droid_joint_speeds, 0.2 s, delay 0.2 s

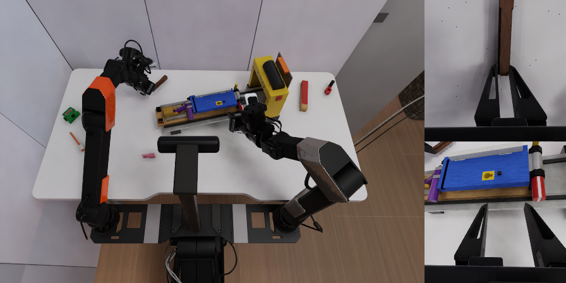R joints 37 86 -40 -17 -13 19, 324 -138 140, 80 33 -51, 26 -94 -20, 43. L joints -10 140 -123 44 -14 23, 524 198 25, 37 -30 -88, -59 -81 3, 13. Camera -178 -37 896, 46 -2 -89, -1 -100 2

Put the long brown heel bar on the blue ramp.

[-0.15, -0.06, -0.27, 0.45, 0.35, 0.18, 0.59, -0.12, -0.22, 0.44, -0.52, -0.07, 0.09, 1.00]
